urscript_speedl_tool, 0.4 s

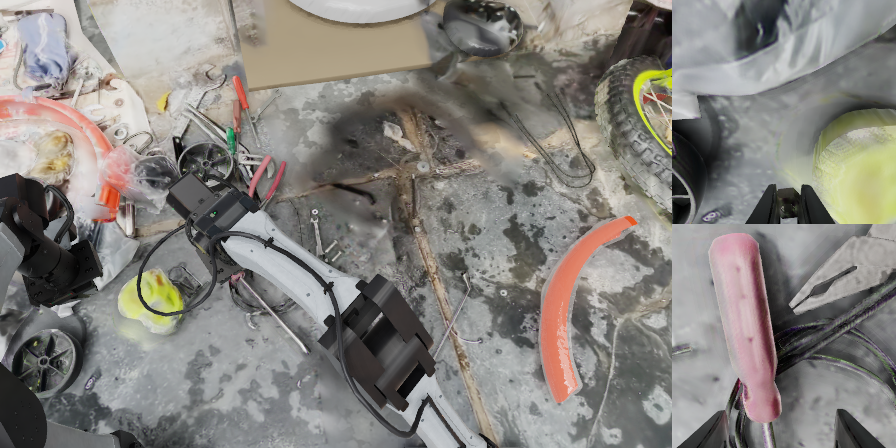R -173 790 283, -15 98 15, 80 3 59, 49. L -407 766 222, 0 100 -2, 87 1 49, 12. Camera 859, 0 91 40, 100 0 0

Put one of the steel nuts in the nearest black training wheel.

speedl(in_tool([0.019, -0.019, 0.008, 0.00, 0.02, -0.09]), a=5) # right
rq_move(126) # right
speedl(in_tool([-0.039, -0.105, 0.019, 0.01, -0.01, 0.01]), a=5) # left
rq_move(255) # left
